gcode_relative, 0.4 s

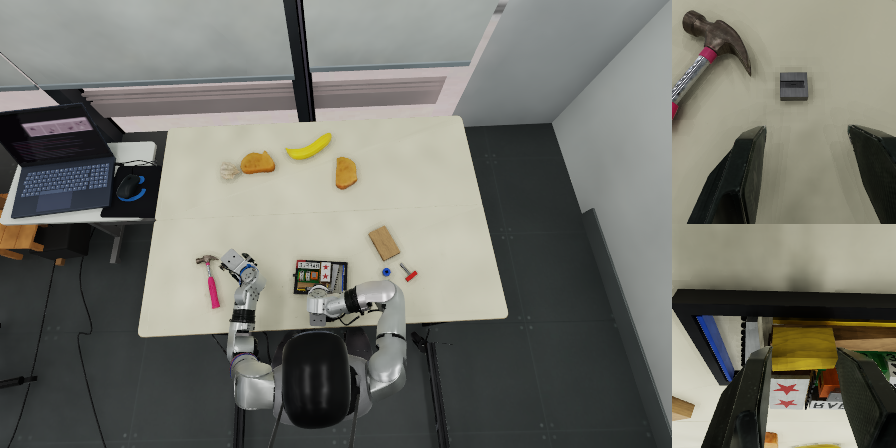R 242 -1 44, 34 -5 -94, 12 99 -1, 35. L 354 270 43, 56 50 -66, 69 -73 3, 47. Camera 68 -35 1104, 35 -2 -94, -7 -100 0

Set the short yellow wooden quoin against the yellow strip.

T1 G91 G1 X0.6 Y-0.1 Z0.1 A0.0 B0.0 C0.0 S24.3
T2 G91 G1 X-0.6 Y0.1 Z-0.3 A-0.2 B0.4 C0.0 S47.6
